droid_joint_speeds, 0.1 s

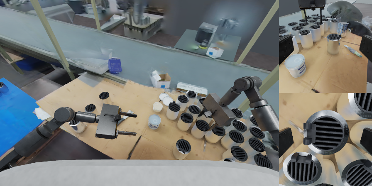R joints 141 -58 -118 -75 56 111 -86, 469 -397 150, -4 17 -98, 97 26 0, 94. L joints -101 -74 133 -107 -78 52 59, 392 31 261, -2 -97 -26, -100 2 1, 94. Torso joints 357. Base. Head 0 48. Camera 60 1 875, 66 0 -75, 0 -100 0

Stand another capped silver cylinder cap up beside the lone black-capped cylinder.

[-0.08, -0.02, -0.05, 0.10, -0.05, -0.16, -0.07, 0.00, 0.00, 0.00, 0.00, 0.00, 0.00, 0.00, 0.00, 0.00, 0.000, 0.000, 0.000, 0.00, 0.00, 0.00]
